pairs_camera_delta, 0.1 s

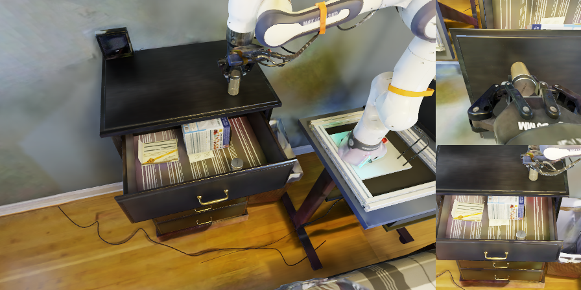R 63 -251 946, -4 54 84, -97 18 -16, 45. Camera 658, 2 -61 -79

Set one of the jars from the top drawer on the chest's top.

position x=-3 y=+3 z=+0 rotation rx=-0.3 ry=+0.1 rz=-0.1 grip=-40
